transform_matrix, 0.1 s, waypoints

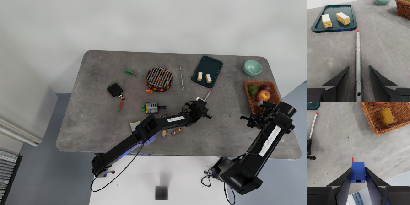R 197 -448 213, 39 -15 -91, -37 -93 0, 24. L 396 -270 25, 72 -50 -49, -57 -82 -1, 33. Camera -126 47 979, 49 -1 -87, 1 -100 2
right matrix: 0.842 -0.372 0.391 0.197 -0.338 -0.928 -0.154 -0.448 0.421 -0.003 -0.907 0.213; gripper: 0.024
left matrix: 0.396 -0.571 0.719 0.396 -0.283 -0.821 -0.496 -0.270 0.873 -0.007 -0.487 0.025; gripper: 0.033

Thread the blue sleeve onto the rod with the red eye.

right matrix: 0.842 -0.373 0.391 0.197 -0.340 -0.928 -0.153 -0.448 0.420 -0.004 -0.908 0.213; gripper: 0.000
left matrix: 0.400 -0.567 0.720 0.404 -0.286 -0.824 -0.489 -0.275 0.871 -0.010 -0.492 0.018; gripper: 0.034
